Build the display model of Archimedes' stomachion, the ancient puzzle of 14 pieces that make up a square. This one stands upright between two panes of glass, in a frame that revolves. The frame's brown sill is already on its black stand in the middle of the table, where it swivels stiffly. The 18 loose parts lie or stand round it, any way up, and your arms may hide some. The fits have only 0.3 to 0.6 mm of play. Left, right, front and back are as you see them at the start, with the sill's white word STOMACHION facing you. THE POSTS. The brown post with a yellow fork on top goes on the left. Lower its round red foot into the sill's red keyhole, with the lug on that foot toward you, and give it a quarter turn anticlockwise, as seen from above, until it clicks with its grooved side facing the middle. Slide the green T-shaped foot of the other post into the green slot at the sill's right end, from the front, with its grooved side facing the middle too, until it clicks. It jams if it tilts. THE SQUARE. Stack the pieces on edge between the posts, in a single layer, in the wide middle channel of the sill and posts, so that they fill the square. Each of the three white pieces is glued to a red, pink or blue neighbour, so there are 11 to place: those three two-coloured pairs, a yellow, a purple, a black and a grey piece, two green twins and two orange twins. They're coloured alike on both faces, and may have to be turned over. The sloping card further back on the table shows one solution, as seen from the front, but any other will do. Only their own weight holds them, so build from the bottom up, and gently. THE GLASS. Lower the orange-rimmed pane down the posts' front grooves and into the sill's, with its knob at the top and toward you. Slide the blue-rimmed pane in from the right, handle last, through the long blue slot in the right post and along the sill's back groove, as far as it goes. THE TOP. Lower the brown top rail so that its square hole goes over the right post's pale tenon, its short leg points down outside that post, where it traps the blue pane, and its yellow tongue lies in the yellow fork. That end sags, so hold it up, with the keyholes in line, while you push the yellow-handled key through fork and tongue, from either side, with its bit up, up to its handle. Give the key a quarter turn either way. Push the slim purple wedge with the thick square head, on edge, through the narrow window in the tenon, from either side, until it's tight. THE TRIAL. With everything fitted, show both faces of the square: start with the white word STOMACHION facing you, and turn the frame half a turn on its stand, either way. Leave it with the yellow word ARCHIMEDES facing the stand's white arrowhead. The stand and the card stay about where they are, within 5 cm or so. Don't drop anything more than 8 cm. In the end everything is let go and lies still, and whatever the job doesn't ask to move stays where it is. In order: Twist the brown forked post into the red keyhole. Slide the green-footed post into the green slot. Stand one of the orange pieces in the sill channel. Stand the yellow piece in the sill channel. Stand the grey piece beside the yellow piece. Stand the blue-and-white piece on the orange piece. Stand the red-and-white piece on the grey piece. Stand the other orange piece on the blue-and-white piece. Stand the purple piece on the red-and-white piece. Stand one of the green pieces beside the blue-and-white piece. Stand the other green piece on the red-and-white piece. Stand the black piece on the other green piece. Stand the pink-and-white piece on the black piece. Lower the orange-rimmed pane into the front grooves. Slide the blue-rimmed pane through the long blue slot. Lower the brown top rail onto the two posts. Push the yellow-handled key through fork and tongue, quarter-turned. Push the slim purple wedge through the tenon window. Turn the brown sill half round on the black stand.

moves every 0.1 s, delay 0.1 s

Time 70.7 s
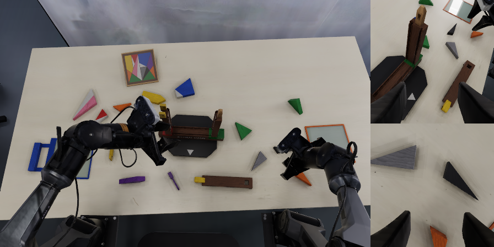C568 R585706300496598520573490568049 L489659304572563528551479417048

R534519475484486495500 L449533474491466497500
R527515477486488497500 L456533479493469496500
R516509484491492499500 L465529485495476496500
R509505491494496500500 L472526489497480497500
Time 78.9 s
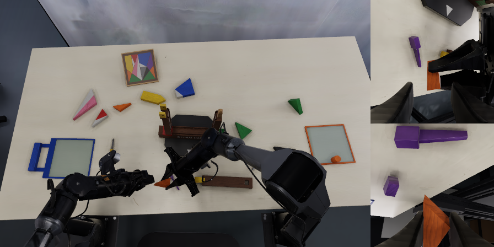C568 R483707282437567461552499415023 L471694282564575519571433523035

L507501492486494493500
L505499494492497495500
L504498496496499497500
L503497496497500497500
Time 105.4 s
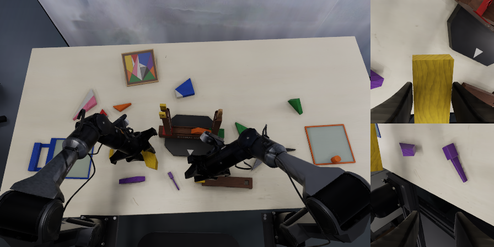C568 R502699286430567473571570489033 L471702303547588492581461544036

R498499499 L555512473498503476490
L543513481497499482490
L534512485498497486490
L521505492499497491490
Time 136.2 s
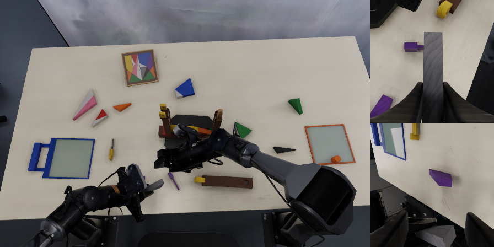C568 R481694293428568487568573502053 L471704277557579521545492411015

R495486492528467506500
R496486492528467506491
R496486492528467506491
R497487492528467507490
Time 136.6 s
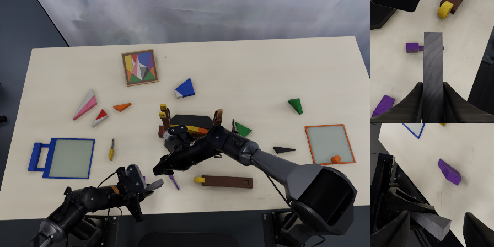C568 R480691290429568481555571545048 L471703277557579522545493411015

R498489492528467507494
R498490492528466507492
R499491493528466507494
R499493493527466507500
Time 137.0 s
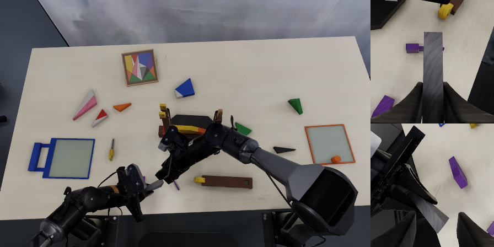C568 R480688288432569475527556578037 L471703277557579523545493411015

R500496493527466507500
R499500493526466508500
R499505493525466508500
R499512494522469507500
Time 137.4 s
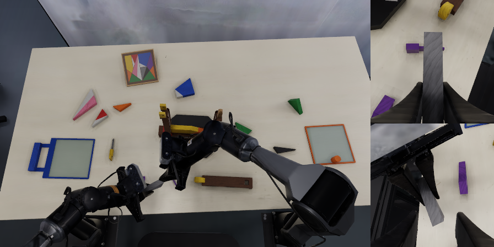C568 R482686286436571471491531595035 L471703277557579523545493411015

R498519495519472505500
R498520496515477504500
R498518497513480504500
R497512498508487503500
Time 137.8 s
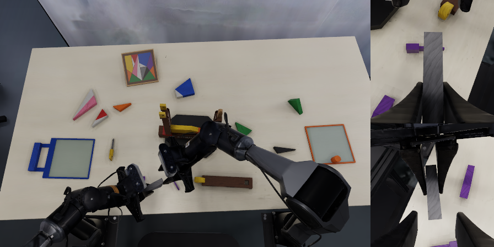C568 R482691284440573467462511592035 L471703277557579523545493411015

R497508499504493501500
R497505499501497500500
R497504499
R497504499
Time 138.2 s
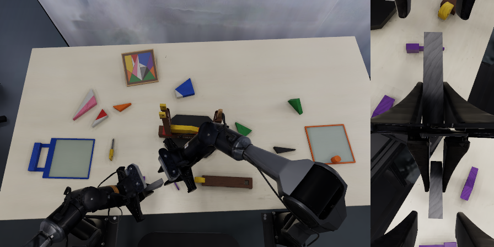C568 R482692284442574466455506589035 L471703277557579523545493411015

R497504499
R497503500
R497501500
R498500501
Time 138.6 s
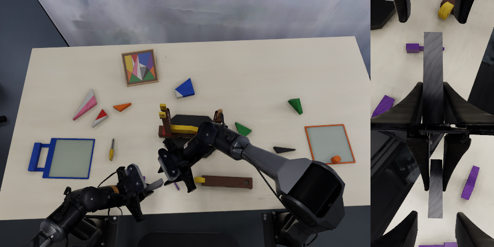C568 R482693284442574465454506589035 L471703277557579523545493411015

hold
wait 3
R495504497
R491509495498501501500
R493508496
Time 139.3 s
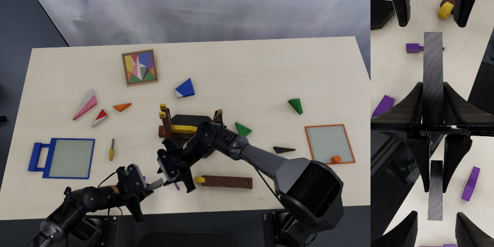C568 R481694283442574465454506588035 L471703277557579523545493411015

R493509496
R494509495
R494511496
R495510497
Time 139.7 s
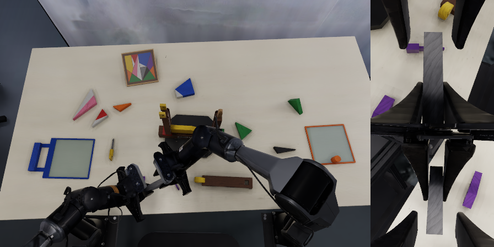C568 R478696282441573464454506588035 L471703277557579523545493411015

R496509496
R496508497
R496509496
R496509497
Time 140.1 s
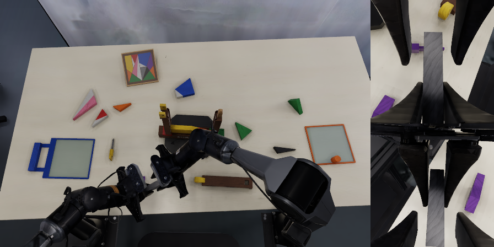C568 R476698280442573464453506588035 L471703277557579523545493411015

R498507498499501500465
R500504499499501500465
R502503499499501500479
R502502500500501500485
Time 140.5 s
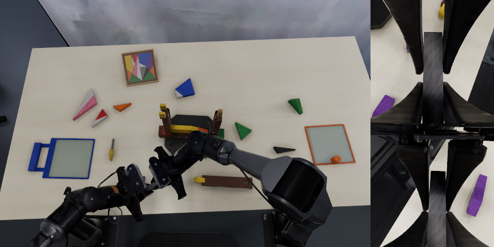C568 R475700280441572464453507588015 L471703277557579523546493411015

R502502500500501500485
R502502500500501499485
R502502500
R502502500
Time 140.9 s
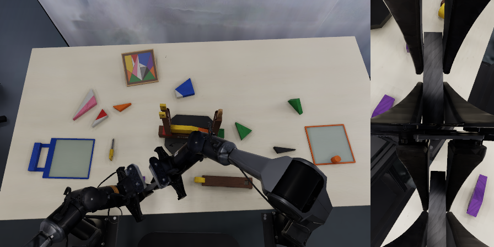C568 R475700280441572464454507588015 L471704277557579523545493411015

R502502500
R502502500
R501501500
R501501501
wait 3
L501499500500500500524
L501499500500500500524
L500499500500500500518
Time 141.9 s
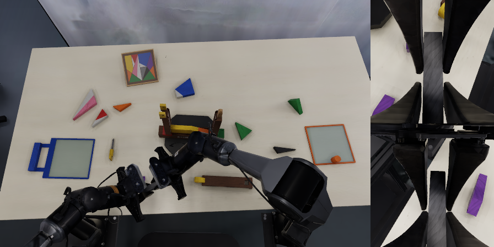C568 R476701280442573464454507589015 L471704277557579523546493411027

R498497500
R498497500
R498497500
R498497500
R498497500 L497496498
R498497500 L493490496
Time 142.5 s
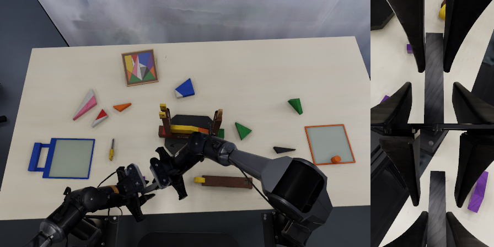C568 R476701280442574465454507589015 L471703277557579523546493411037

R498498499 L490485496499500500500
R499498499 L489482495498499500500
L490474499498496499500
L492467502498492499500
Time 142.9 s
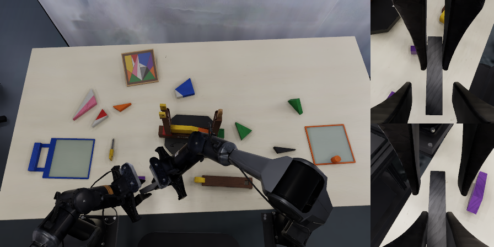C568 R476701280442573464455507589015 L469697277558578525547493412037

L494462510497483495500
L495460517497476493500
L497465524496470489500
L499470527495468486500
